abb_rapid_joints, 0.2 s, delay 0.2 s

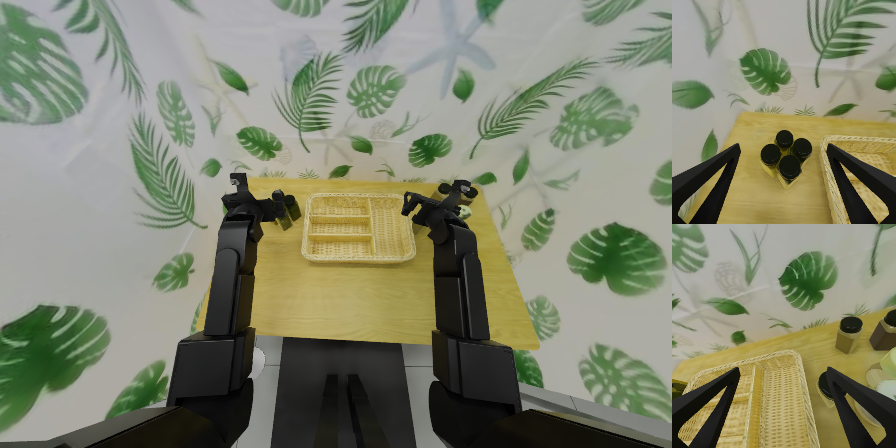R joints 4 -1 -6 -106 -17 -3 36, 549 -224 201, 92 4 -39, -9 -95 -31, 100. L joints -3 -5 2 107 6 1 -34, 560 239 220, 94 3 -35, 3 -100 2, 99. Torso joints 19. Base. Camera 217 26 642, 50 0 -87, 0 -100 0
T_ROB_R: MoveAbsJ [4.4,-1.1,-6.4,-106.2,-17.2,-2.5,35.7], vmax, fine, tool0;
T_ROB_R: g_MoveTo 99.6;
T_ROB_L: MoveAbsJ [-3.2,-4.6,2.1,106.6,5.5,1.4,-33.9], vmax, fine, tool0;
T_ROB_L: g_MoveTo 98.9;
Set_torso [19.0];
Set_base [0.0,0.0,0.0];

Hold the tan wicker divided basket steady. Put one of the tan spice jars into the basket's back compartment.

T_ROB_R: MoveAbsJ [4.2,9.1,-6.3,-105.2,-23.1,6.2,42.6], vmax, fine, tool0;
T_ROB_R: g_MoveTo 94.1;
T_ROB_L: MoveAbsJ [-7.4,-1.3,-0.7,110.3,0.5,3.3,-41.5], vmax, fine, tool0;
T_ROB_L: g_MoveTo 72.4;
Set_base [0.0,0.2,0.0];
